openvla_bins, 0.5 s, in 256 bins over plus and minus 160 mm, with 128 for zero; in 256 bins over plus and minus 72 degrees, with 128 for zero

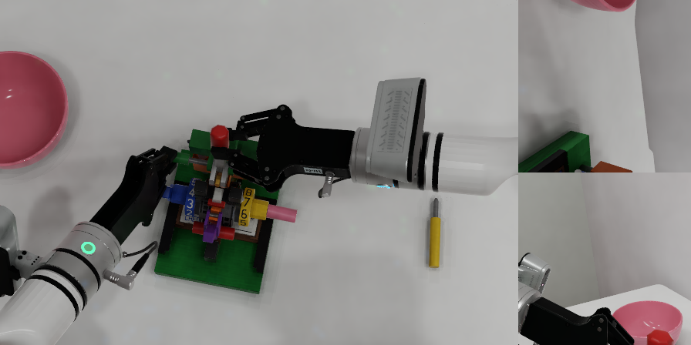R -35 -30 895, -96 -9 28, 20 -89 40, 18. L -102 -13 948, 41 -59 69, 10 -73 -68, 11. Camera 1035, 0 -30 -95

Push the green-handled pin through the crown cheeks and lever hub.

128 128 128 128 128 128 0 137 130 127 128 128 128 0
